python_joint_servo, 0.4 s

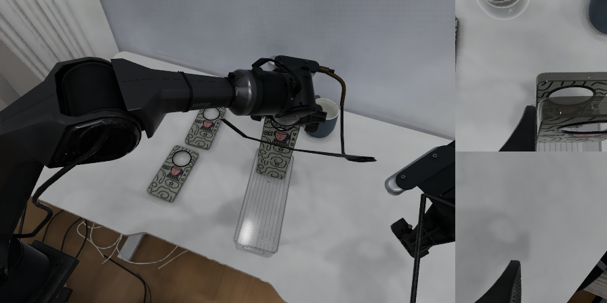R joints 12 74 -36 -20 29 -24, 288 -281 281, 47 -6 -88, 68 -62 40, 98. L joints -44 132 -106 35 51 -69, 440 -17 232, 53 5 -85, 9 -100 0, 80. Camera 19 -41 713, 51 19 -84, 34 -94 0
right.servo_j([0.201, 1.292, -0.634, -0.356, 0.509, -0.411])
right.gripper.move(0.098)
left.servo_j([-0.768, 2.304, -1.858, 0.612, 0.895, -1.210])
left.gripper.move(0.080)

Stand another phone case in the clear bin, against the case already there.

left.servo_j([-0.741, 2.351, -1.954, 0.529, 0.933, -1.116])
left.gripper.move(0.070)
